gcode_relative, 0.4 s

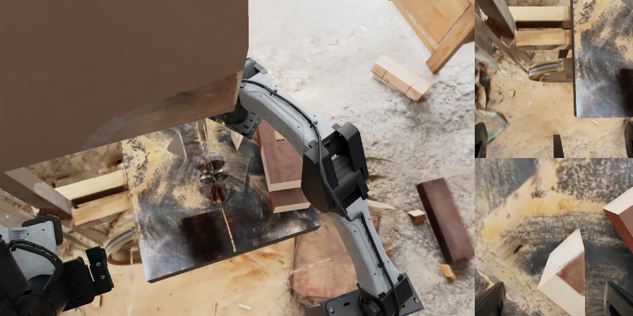R 493 -90 76, 21 -3 -98, -70 -70 -12, 70. L 217 271 256, 56 -1 -83, 0 -100 1, 98. Camera 61 39 812, 42 -13 -90, -30 -95 0

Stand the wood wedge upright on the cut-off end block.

T1 G91 G1 X-2.8 Y-3.5 Z-25.4 A-2.5 B3.9 C2.2 S70.1
T2 G91 G1 X0.0 Y0.0 Z0.0 A0.0 B0.0 C0.0 S98.2
